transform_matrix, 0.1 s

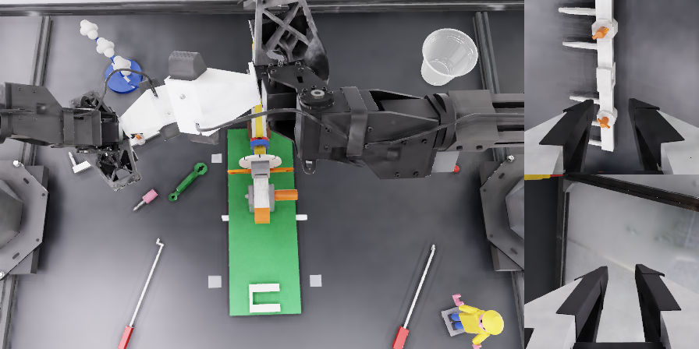R 155 -23 339, 81 14 -58, 56 16 82, 19. L 114 253 61, 24 14 -96, -86 -43 -27, 25. Camera -156 -7 800, 29 1 -96, -1 -100 -1
right matrix: -0.201 0.557 0.806 0.155 0.978 0.155 0.136 -0.023 -0.050 0.816 -0.576 0.339; gripper: 0.019
left matrix: 0.454 -0.859 0.235 0.114 -0.891 -0.432 0.141 0.253 -0.020 -0.274 -0.962 0.061; gripper: 0.025

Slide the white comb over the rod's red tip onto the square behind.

right matrix: -0.200 0.558 0.805 0.155 0.978 0.156 0.135 -0.023 -0.050 0.815 -0.577 0.339; gripper: 0.020
left matrix: 0.461 -0.878 0.132 0.123 -0.887 -0.454 0.084 0.258 -0.014 -0.155 -0.988 0.061; gripper: 0.026
